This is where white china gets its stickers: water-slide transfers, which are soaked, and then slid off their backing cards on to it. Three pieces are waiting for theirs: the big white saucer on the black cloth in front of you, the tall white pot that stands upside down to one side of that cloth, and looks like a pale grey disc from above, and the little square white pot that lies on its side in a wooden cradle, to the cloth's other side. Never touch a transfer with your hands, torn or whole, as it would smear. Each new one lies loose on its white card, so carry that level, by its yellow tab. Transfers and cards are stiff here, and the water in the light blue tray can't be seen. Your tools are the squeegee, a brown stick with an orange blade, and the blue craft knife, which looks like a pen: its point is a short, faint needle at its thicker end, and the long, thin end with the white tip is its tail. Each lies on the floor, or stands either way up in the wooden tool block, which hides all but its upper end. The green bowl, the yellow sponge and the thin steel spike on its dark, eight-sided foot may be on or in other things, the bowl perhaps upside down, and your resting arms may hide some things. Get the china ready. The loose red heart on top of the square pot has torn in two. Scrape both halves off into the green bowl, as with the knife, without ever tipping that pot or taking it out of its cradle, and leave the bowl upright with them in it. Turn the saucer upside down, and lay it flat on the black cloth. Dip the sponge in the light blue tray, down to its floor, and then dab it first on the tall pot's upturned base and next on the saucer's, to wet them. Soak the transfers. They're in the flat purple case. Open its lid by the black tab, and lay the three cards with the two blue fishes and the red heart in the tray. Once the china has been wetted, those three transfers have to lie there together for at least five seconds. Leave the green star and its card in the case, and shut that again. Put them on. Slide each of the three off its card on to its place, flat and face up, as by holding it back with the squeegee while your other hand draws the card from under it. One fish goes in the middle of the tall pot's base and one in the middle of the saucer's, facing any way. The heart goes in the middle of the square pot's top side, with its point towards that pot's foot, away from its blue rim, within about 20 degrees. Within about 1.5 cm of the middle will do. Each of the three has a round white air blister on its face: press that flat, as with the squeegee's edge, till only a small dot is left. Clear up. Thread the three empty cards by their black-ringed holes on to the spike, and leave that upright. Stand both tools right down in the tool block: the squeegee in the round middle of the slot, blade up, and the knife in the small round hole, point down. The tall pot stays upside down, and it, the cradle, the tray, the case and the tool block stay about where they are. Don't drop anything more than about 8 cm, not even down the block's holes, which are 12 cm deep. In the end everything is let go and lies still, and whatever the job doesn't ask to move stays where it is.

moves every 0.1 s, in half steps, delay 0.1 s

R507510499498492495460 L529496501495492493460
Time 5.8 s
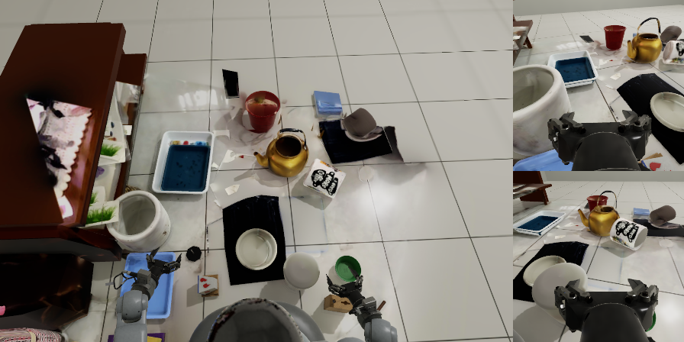C561 R582826316476557578596501528097e578757173 L411828337517561578597502477096e416770190

R513520498498484487460 L559492504489486486460
R512516499498488490460e554484508 L559484508495492488460
R510516498498486490469e555482511 L554484510497490489460
R513524493496480487481 L563490505491484486471e528514508
R519528494495480484491 L581484508490484481484e459490510
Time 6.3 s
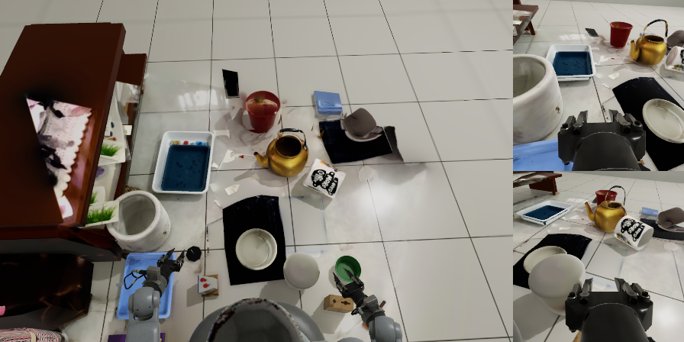C561 R585831315472561574591493541037e587755175 L424828337514566574599489491030e420772192

R512516499498488490500 L548486507496494491500
R509516500498486490500 L548494503492496494500
R513524498498482487500 L563500501487486486500
R517524498497480485500 L577492504489488487500
R518528496495478484500 L580498503483490485500e452500558
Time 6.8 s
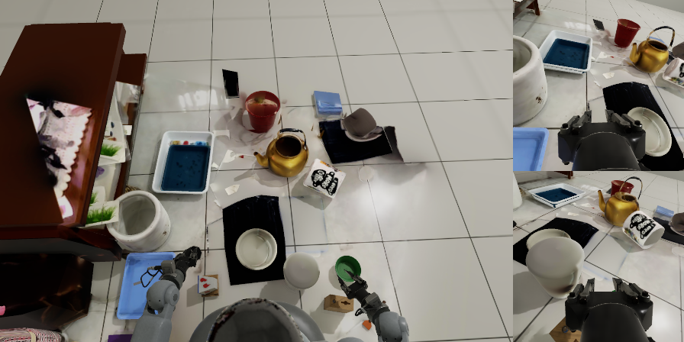C561 R589836314469566568583484554036e596753180 L439826338513571569597477505027e410770198

R520530497496474482500 L579502505478492482500e447502576
R517524498498480486500 L553500507485496490500
R520528497497480485500 L555506506481496485500
R522536493495474479500 L566516503470494480500e481512585
R527534496496472478500 L559528508473496483500e489512587
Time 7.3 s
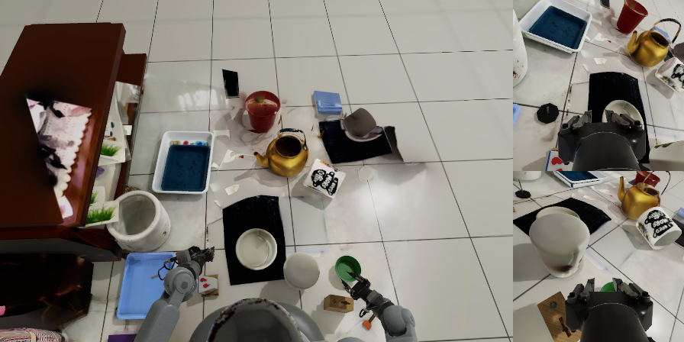C561 R594844313467574559566473570036e606751186 L457828338522582554591464518027e404773213

R522532496496474482500 L554546505473496486500
R515524497496480487500 L538544502479496489500
R515522497496484487500 L532546503482496491500e495502549
R513522496498482487500 L529560501481496493500e487496552
R515524497498480487500 L529570501480498494500
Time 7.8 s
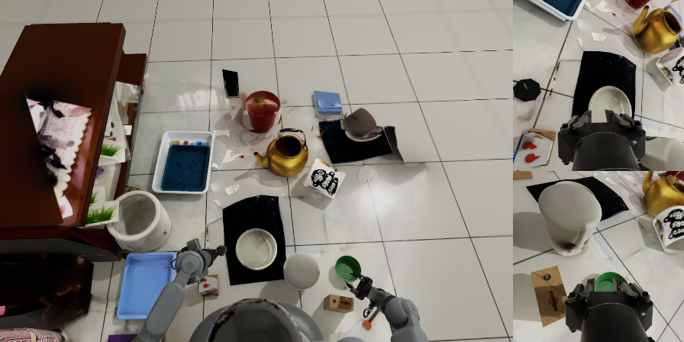C561 R599850312467580551548468582036e614749193 L468839339529588538586458528027e405776228

R513518498497488489500 L521550499487498495500
R511516497497488489500 L517550498489498494500e489492535
R511520497498482487500 L521562499488498494500e484490544
R517522498498480487500 L516574499486498497500
R513516498498488490500 L514552498489498499500
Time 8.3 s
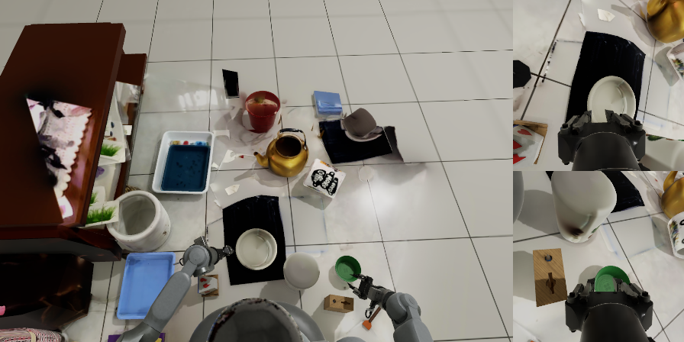C561 R602855311469584544532465588036e619748199 L474854339534590529584458535027e405776238

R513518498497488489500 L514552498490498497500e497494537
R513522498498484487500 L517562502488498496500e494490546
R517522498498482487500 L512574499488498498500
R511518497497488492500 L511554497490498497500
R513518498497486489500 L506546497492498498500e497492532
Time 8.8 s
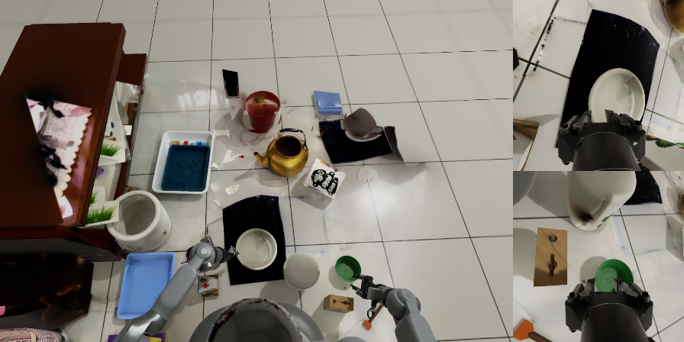C561 R606860311473588539518465592036e622747204 L478868339536591521582458540027e407776246

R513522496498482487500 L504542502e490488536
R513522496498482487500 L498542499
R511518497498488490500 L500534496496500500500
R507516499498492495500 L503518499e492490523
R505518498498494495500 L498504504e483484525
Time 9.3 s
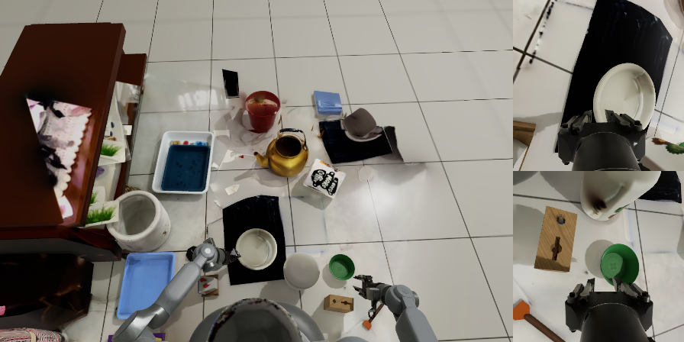C561 R608865310476591534503465594036e624747208 L480875339538591519580458542027e407775251

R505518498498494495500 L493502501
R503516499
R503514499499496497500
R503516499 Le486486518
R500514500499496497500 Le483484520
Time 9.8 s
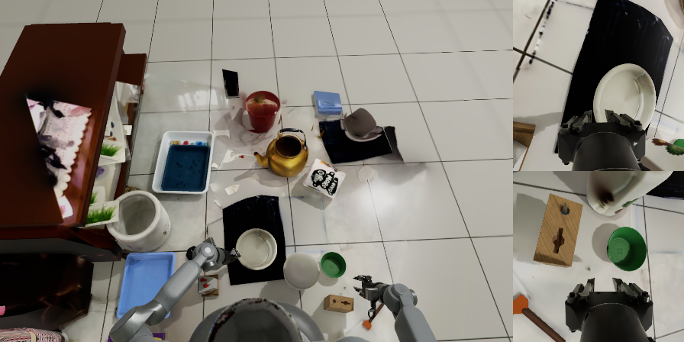C561 R610869310478592533498466594036e624748210 L480875339538591519580458542027e405773254

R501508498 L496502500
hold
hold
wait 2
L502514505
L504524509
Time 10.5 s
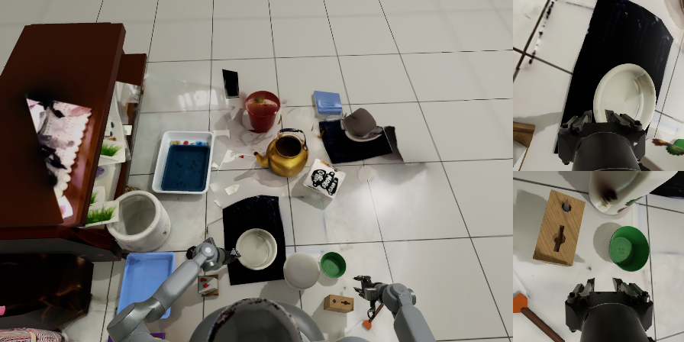C561 R610869310479592532497467594036e624749211 L479876340537591519580458542027e404771257

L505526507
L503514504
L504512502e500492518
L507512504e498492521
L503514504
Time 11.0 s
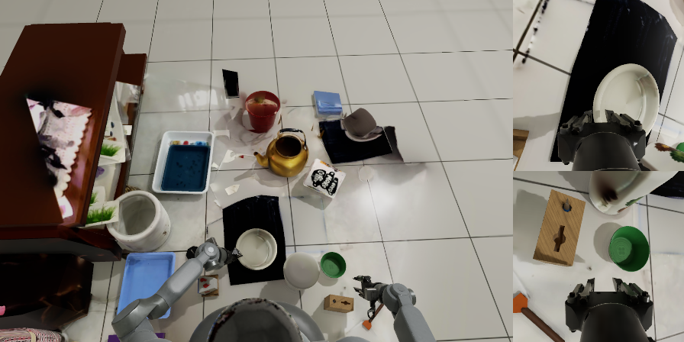C561 R610870310479592532497467594036e624749211 L481881341537591519581458542027e406772259

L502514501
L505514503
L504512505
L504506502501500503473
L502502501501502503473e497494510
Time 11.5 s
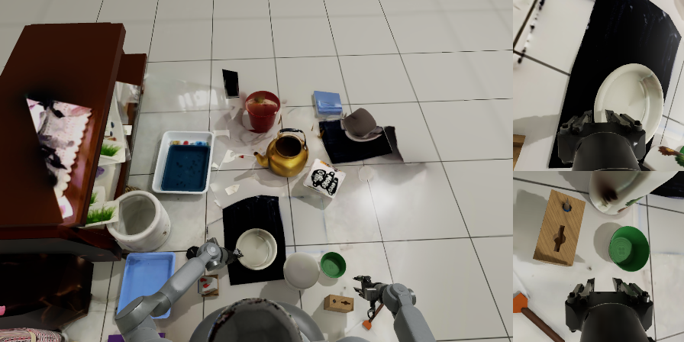C561 R610870310479592532497467594036e624749211 L481884342536591519581459542016e408772262

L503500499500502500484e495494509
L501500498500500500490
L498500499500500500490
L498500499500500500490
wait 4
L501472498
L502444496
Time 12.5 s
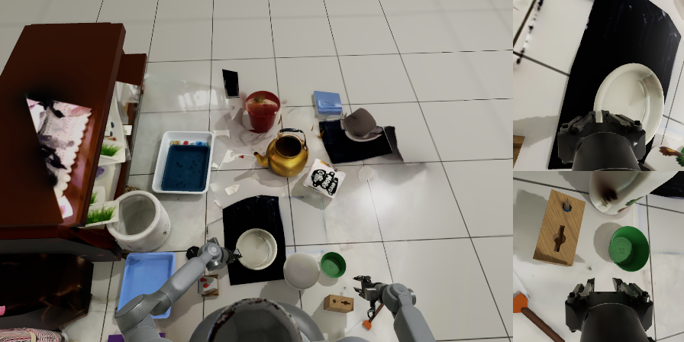C561 R610870310479592532497467594036e624749211 L481883340536592518581460542011e406771262

L512424506511508501490
L527414517521514502490
L532424512528520508490
L531436509530524511490
L532442508530524511490
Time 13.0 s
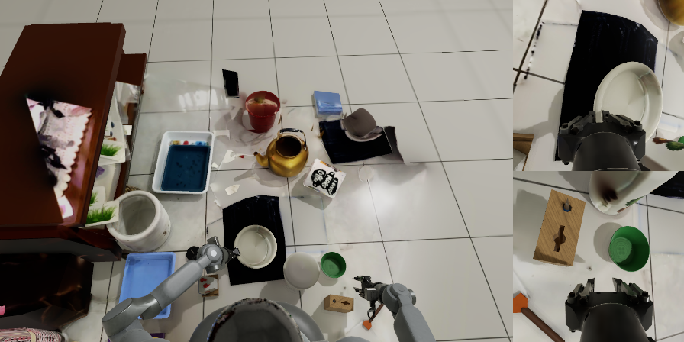C561 R610870310479592532497467594036e624749211 L481867342530591530589462525011e399767259

L529442509531524509490
L527444509529524509490
L527444509528524510490
L528444512530524511490
L529444513533522510490
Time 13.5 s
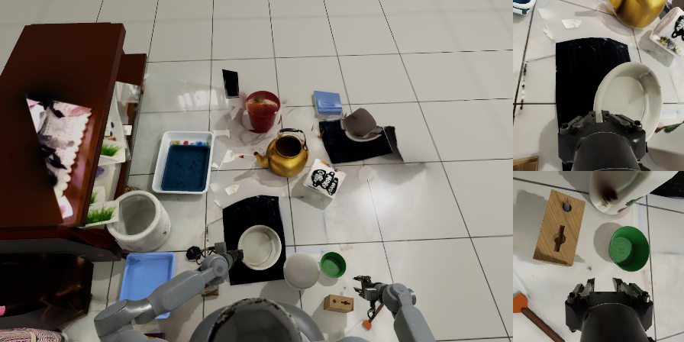C561 R610870310479592532497467594036e624749211 L484856344527584547596472496011e394763258

L528446510531522509490
L527448509530524511490
L525448513531524509490
L525450513531522509490e492494494
L524452510530522511490e492496494
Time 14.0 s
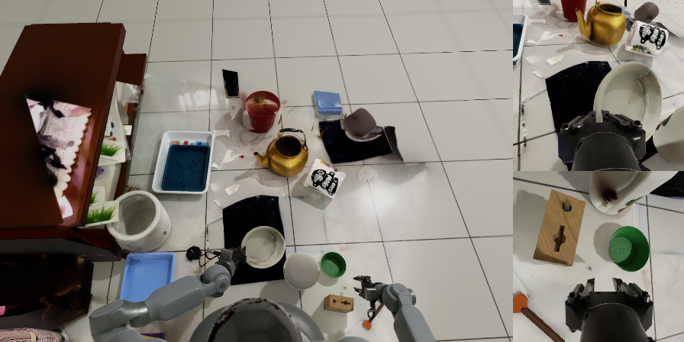C561 R610870310479592532497467594036e624749211 L488846347528572563595489471011e391761258

L524456506530524511490
L523456508531524509490
L521456511531522509490
L523458512531522509490
L522460509530522511490
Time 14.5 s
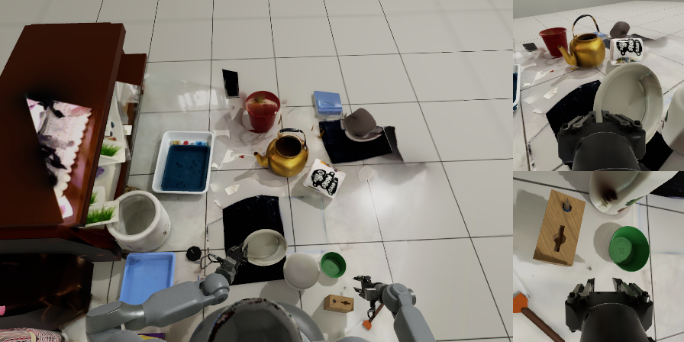C561 R610870310479592532497467594036e624749211 L491837348535557574587511451011e388758258

L520464510530522511490
L516468513531522509490
L515474515530522511490
L513476514532522512490e500500500
L516478513533522510490e503502499
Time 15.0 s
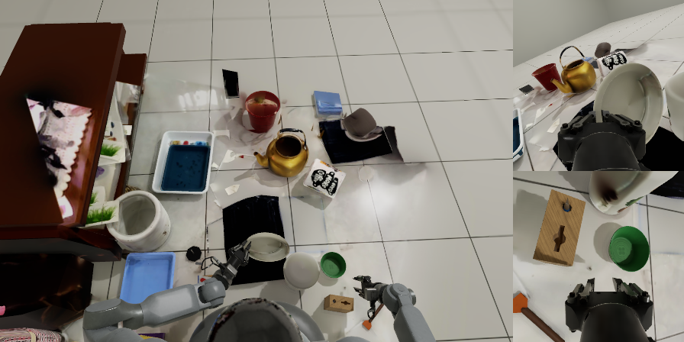C561 R610870310479592532497467594036e624749211 L495831349546541579572536440011e387756260

L514484512530520511490
L514486512530520511490
L518482514531522509490
L515486515532522512490
L513490514532520512490
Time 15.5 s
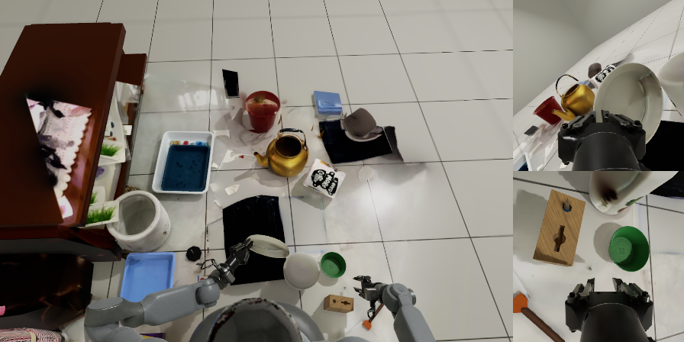C561 R610870310479592532497467594036e624749211 L498829351558525578554560440011e388756262

L515492515531520509490
L516494513531522509490
L512496515533522510490
L511498517533520510490e522512514
L512500515533520510490e524514515
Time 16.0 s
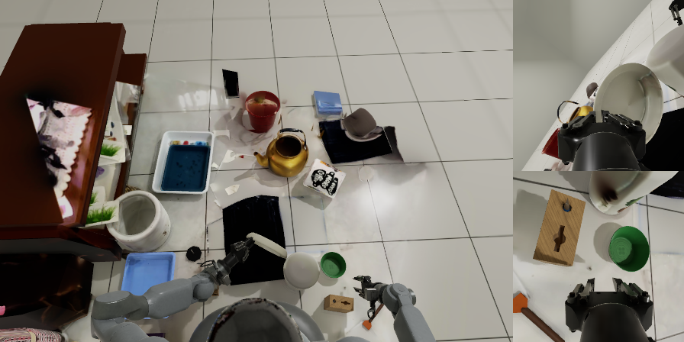C561 R610870310479592532497467594036e624749211 L502830352571511569535580451011e392757267

L511500517531520509490
L511504517530520511490
L510504519533520510490
L512508515533520510490
L511512517531520509490
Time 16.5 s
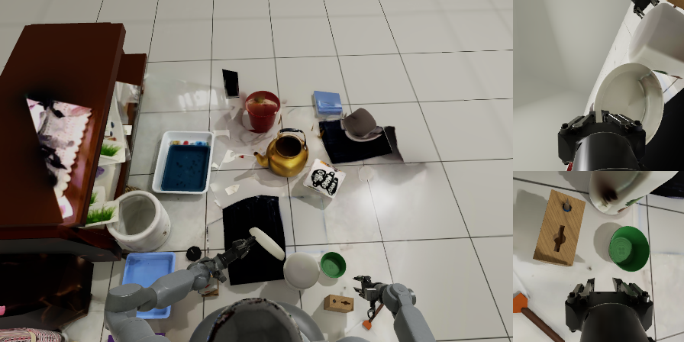C561 R610870310479592532497467594036e624749211 L505833353583502555517594471011e400760273

L510510516531520509490
L509510518533520510490
L508512520531520509490
L508514520530518511490
L504514518520512508490
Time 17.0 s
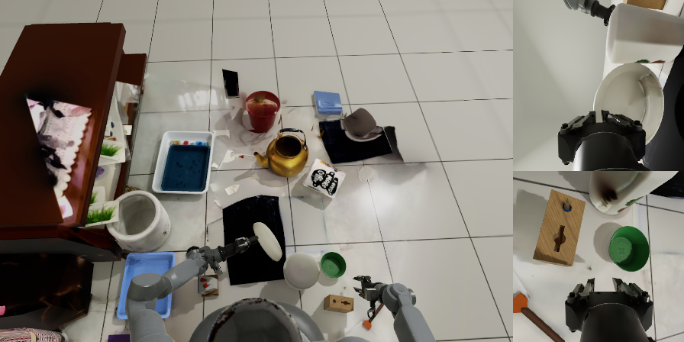C561 R610870310479592532497467594036e624749211 L508838354593498537504600495010e413764280

L501512516510504503490
L502508510507502499490
L504506505
L504508505
L502506505
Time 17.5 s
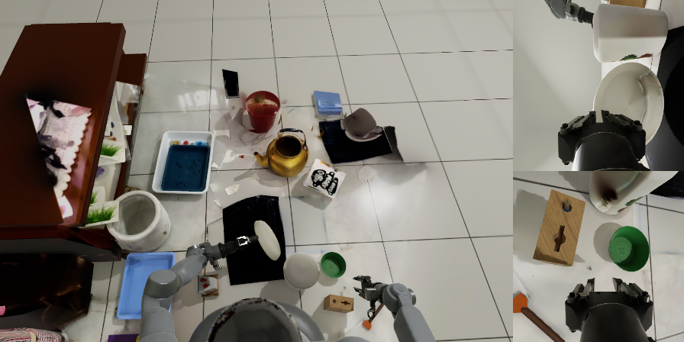C561 R610870310479592532497467594036e624749211 L508842355594498534502600500010e423767283

L504506505
L504502505
hold
hold
hold
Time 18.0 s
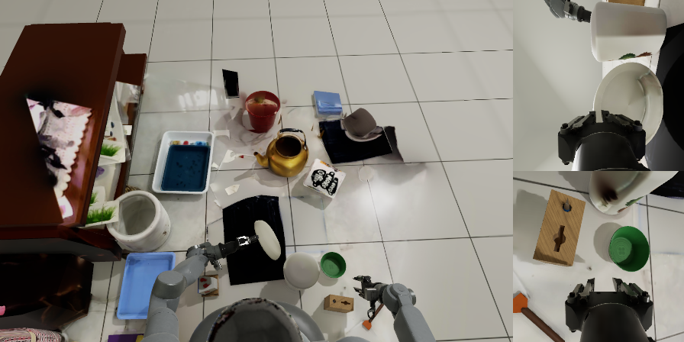C561 R610870310479592532497467594036e624749211 L508843356594497535503600501010e424767282

hold
L480504492497500510526
L458508485493500519526
L442512477490502524534
L458508472490502524518
L467516476489502526532
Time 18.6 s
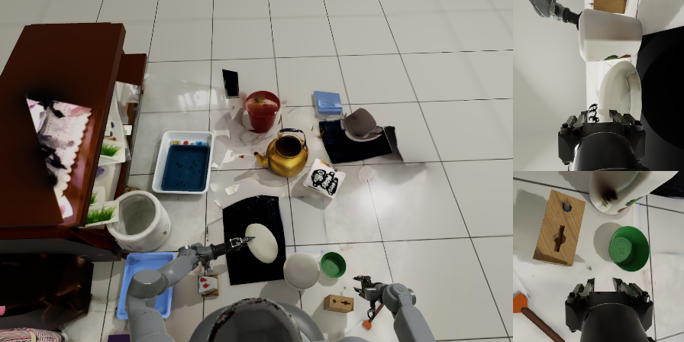C561 R610870310479592532497467594036e624749211 L496849353592518535483598494047e408760282

L470526480487502529525
L479538484490502528516
L483542489491502522500
L485552490491500522500
L486556493492500523500e504504497
